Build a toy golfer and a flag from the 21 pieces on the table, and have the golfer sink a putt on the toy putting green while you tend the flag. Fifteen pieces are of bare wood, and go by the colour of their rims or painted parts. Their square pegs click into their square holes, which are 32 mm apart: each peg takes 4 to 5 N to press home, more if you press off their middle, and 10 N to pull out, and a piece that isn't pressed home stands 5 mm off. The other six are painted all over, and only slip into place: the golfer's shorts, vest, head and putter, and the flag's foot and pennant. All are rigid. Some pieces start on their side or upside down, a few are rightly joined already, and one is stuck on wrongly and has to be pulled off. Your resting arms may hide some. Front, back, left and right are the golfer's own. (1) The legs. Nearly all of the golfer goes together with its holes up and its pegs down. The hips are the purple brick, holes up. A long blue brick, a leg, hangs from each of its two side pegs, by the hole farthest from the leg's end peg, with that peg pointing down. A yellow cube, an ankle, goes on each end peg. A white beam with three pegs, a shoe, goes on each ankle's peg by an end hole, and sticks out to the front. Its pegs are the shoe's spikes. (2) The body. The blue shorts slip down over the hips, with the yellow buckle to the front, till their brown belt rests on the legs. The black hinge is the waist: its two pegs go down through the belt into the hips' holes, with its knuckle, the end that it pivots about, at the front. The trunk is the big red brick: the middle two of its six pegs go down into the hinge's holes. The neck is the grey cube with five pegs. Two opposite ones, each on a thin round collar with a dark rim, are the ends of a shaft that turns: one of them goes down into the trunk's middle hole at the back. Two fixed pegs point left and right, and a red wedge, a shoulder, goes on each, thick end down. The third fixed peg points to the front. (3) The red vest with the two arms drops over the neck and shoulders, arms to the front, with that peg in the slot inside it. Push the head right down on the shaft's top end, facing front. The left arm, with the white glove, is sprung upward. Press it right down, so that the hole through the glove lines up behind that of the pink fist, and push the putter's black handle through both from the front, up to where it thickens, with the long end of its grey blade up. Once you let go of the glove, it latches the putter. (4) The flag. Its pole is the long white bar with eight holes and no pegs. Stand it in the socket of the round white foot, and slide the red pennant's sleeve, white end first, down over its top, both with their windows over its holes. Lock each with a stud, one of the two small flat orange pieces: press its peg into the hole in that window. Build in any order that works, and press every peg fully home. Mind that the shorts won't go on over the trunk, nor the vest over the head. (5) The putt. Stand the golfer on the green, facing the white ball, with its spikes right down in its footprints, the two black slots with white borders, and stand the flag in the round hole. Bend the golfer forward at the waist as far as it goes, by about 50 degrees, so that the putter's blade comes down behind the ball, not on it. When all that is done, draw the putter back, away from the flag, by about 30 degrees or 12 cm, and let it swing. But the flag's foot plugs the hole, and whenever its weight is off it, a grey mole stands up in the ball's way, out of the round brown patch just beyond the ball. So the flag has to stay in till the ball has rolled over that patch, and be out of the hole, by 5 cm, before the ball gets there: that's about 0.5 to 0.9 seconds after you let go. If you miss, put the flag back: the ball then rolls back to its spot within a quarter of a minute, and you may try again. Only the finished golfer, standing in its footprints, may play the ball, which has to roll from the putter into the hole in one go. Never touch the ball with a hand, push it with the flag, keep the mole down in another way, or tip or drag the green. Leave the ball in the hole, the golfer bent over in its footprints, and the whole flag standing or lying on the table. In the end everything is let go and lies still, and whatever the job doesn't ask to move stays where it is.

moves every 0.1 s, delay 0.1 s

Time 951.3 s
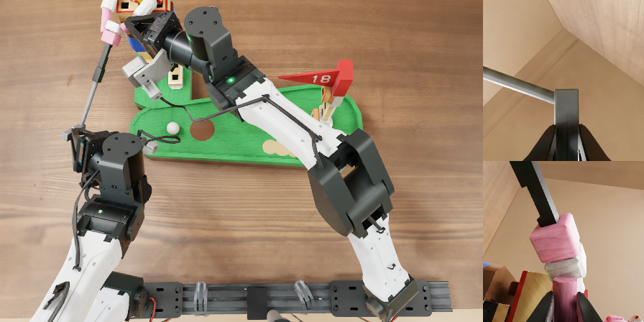C573 R448658365414511549486401499015 L422676319431529566469570436015

L510500509501507496490
L509501507501507497490
L509501507501506497490
L506501505500504498490
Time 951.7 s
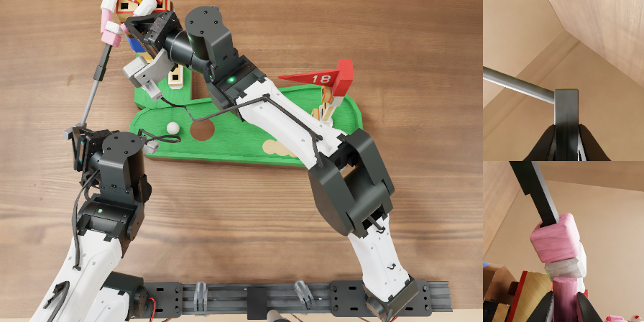C573 R448658365413511548486401499015 L422676320432530567469571437015

L503500503500503498490
L502500502500502499490
L502500501
L502501501
L502500501
L502501501
L502501501
L502501501
L502501501
L502501501
L502500501
L502501501
L502500501
L502501501
L502500501
L502500501
L502500501
L502500501
L502500501
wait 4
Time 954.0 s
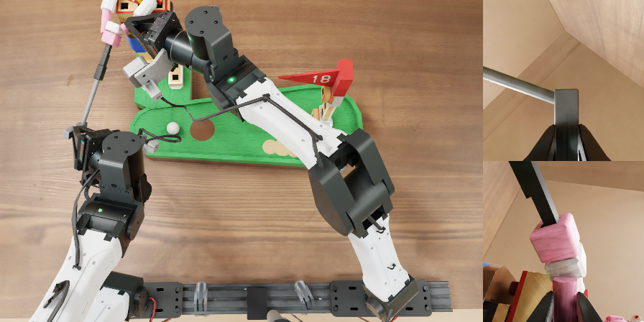C573 R448658365413511548486401499015 L422676320432530567469571437015

hold
hold
L502499502500500500509
L503498504
L504496505
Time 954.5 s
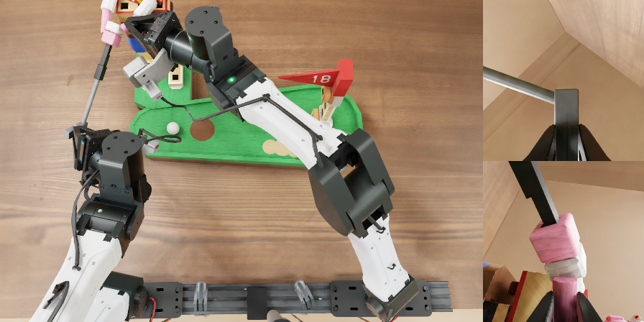C573 R448658365413511548486401499015 L424675321434530569468572438016

L501496504499497501500
L500495504499496502500
L499496505500495502509
L497497502500495502500
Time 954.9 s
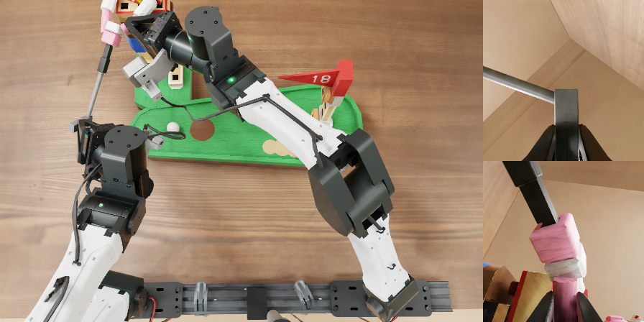C573 R448658365413511549486401499015 L426674324436531570467571438016

L497497502501494502500
L498495504501495502500
L500500500500500500500
L500500500
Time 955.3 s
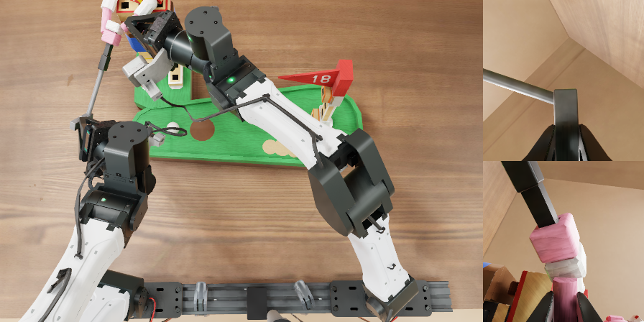C573 R448658365414511549486401499015 L426674324434532569467570437016

hold
hold
hold
L498501500
L497500499
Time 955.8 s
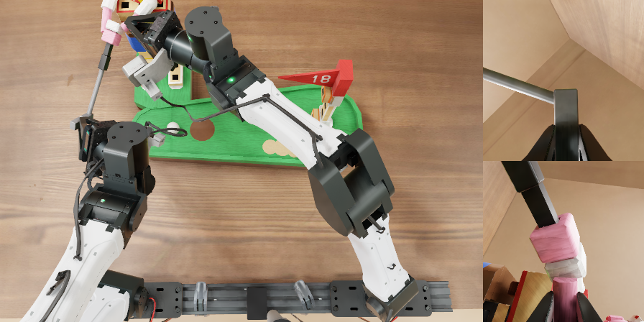C573 R449658366414511549486401499015 L426674324435532569467570437016

L498499500
L499499500
L500498503
L501496505
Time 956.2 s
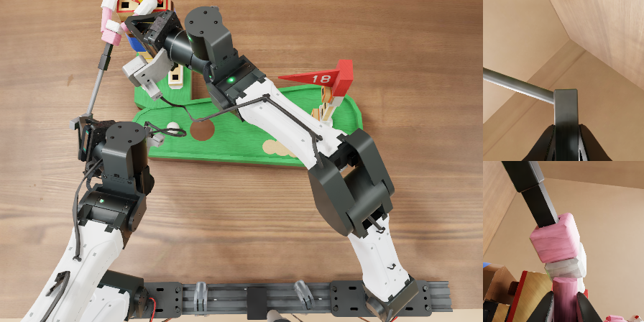C573 R449658366414511549486401499015 L426674324436532570467570437016

L502495507
L503494509
L504493511
R498501498 L505493511
R498501497 L506492512
